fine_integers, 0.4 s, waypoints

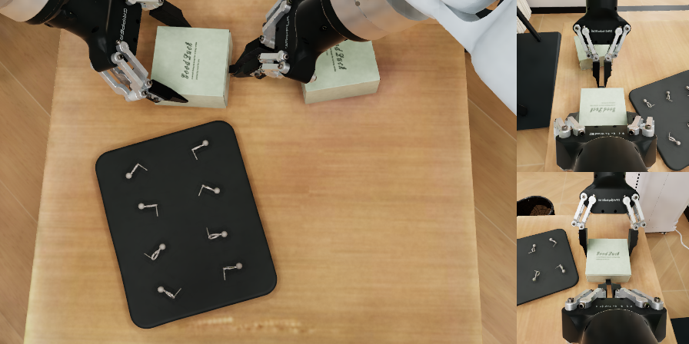R 612 65 489, 1 59 -81, 100 -1 0, 9. L 613 124 491, -1 -58 -81, -100 2 -1, 78. Camera 303 2 1160, 28 6 -96, 6 -100 -4
61175,6527,48950,-18685,-18560,-6129,888,61281,12443,49128,18455,-18887,5948,7806

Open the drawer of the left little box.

61227,5457,48923,-18708,-18565,-6127,200,61383,16405,49123,18546,-18867,5925,7138
